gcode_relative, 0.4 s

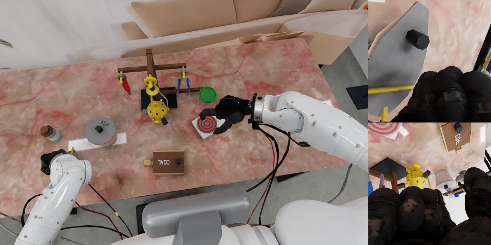R 359 -173 229, -38 67 -64, -87 -50 0, 50, tips -1 -115 203, 1 -180 202, 8 -122 130, 21 -121 123, 31 -118 111. L 333 420 61, -17 17 -97, 68 73 0, 88, tips -46 90 190, -40 203 196, -1 122 125, 9 123 120, 18 125 100. Camera 78 -32 914, 40 -7 -91, -17 -99 0

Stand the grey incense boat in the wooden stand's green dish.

T1 G91 G1 X0.0 Y0.0 Z0.0 A0.0 B0.0 C0.0 S51.8
T2 G91 G1 X0.3 Y-0.2 Z-5.4 A0.3 B-0.2 C-0.2 S26.6
T2 M100 (thumb) 33.5 13.9 1.7
T2 M100 (index) 14.6 -14.2 1.6
